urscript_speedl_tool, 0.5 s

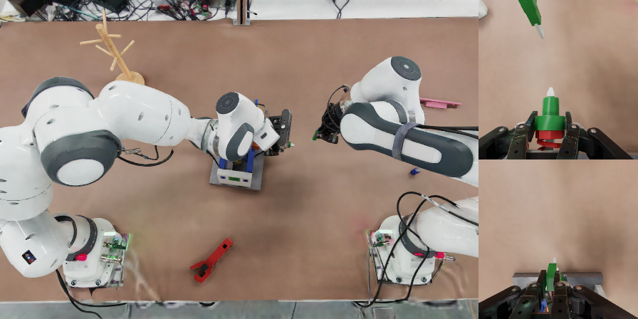R 253 823 389, -25 97 4, -13 0 -99, 12. L 146 941 401, 53 85 4, -16 14 -98, 40. Camera 1039, 0 94 34, 100 0 0

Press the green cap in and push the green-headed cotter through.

speedl(in_tool([0.000, 0.000, 0.000, 0.00, 0.00, 0.00]), a=5) # right
rq_move(254) # right
speedl(in_tool([-0.006, -0.002, -0.005, -0.01, 0.00, 0.01]), a=5) # left
rq_move(255) # left
